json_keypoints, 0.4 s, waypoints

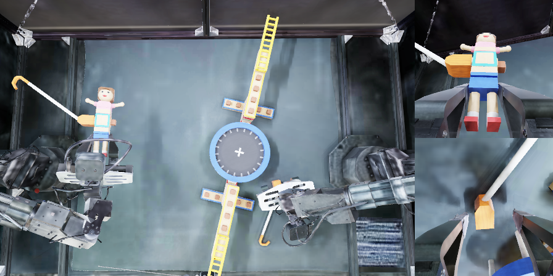R -58 -204 29, 7 2 -100, -23 97 0, 51. L 71 244 222, 89 10 -44, 0 -97 -24, 30. Camera 0 -7 853, 11 1 -99, 0 -100 -1
{"right": {"points": [-66.3, -206.2, 148.8, -49.5, -238.3, 29.0, -66.1, -169.4, 29.2]}, "left": {"points": [-36.3, 231.5, 274.5, 70.7, 219.6, 215.8, 70.9, 268.1, 227.6]}}

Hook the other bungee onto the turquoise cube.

{"right": {"points": [-64.2, -209.0, 139.6, -46.8, -243.8, 20.5, -63.2, -173.7, 19.4]}, "left": {"points": [-36.3, 231.5, 274.5, 70.7, 234.1, 219.3, 70.8, 253.6, 224.1]}}
